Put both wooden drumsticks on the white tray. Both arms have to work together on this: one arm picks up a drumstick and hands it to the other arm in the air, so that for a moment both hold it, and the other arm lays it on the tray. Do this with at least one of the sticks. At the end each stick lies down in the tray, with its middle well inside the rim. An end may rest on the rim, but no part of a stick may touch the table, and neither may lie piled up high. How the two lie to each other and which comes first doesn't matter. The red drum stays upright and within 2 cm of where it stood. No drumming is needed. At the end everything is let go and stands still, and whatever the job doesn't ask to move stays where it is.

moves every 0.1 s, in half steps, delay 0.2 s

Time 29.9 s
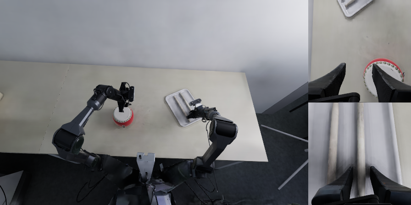C562 R573766371478587544589500545031 L469717367540587528495533406049

R497480499
R499460498
R501424494501500502507
R503398493501500502507
R508392483501502502516
R511398474500502500513
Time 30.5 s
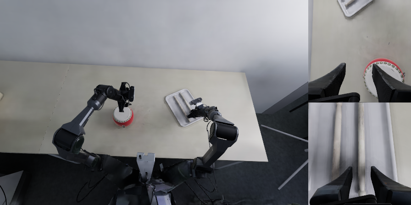C562 R573758370477587543589500546037 L469717367540587528495533406049

R514420467500502500507
R514436467
R509460477
R505476490
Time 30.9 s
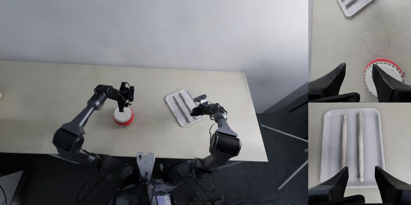C562 R575745366477587543589501546049 L469717367540587528495533406049

R501488497
R501490502
R501490502
R501490502
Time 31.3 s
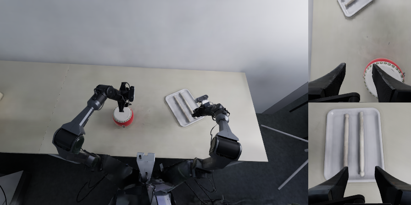C562 R575743364477587543589501546049 L469717367540587528495533406049

R501490502
R501488502
R499488503
R499490503
R501492502
R498494501
R498494501
R498494501
R498494501
R498494501
R498494501
R498494501
R498494501
R500494500
R498494501
R498496501
hold
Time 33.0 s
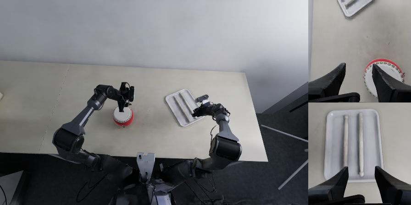C562 R576742364477587543589500545049 L469717367540587528495533406049

hold
hold
hold
hold
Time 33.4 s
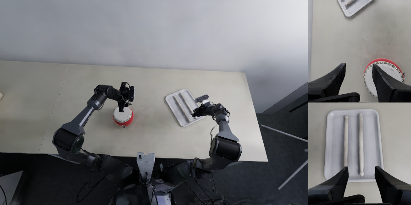C562 R576742364477587543589501545049 L469717367540587528495533406049

hold
hold
hold
hold
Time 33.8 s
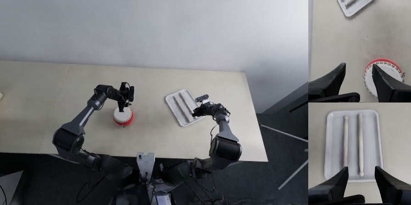C562 R576742364478587544589500545049 L469717367540587528495533406049

done
